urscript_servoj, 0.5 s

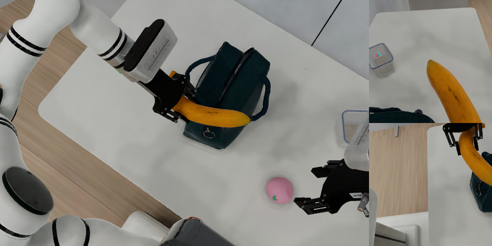R joints 72 71 -99 -78 -70 -110 155, 277 -86 385, -20 39 -90, 97 -3 -23, 58. L joints -21 -81 77 92 85 98 -113, 304 174 272, 9 -68 -73, -100 -3 -9, 37. Camera 97 41 1029, 23 15 -96, 56 -83 0
servoj([1.2553, 1.2313, -1.7265, -1.3585, -1.2284, -1.9248, 2.6996]) # right
rq_move(3) # right
servoj([-0.3602, -1.4193, 1.3524, 1.6136, 1.4779, 1.7101, -1.9728]) # left
rq_move(96) # left

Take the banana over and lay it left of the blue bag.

servoj([1.2620, 1.2013, -1.7747, -1.3562, -1.1912, -1.8932, 2.6831]) # right
rq_move(0) # right
servoj([-0.2041, -1.3932, 1.2145, 1.5544, 1.5326, 1.6843, -1.9802]) # left
rq_move(255) # left
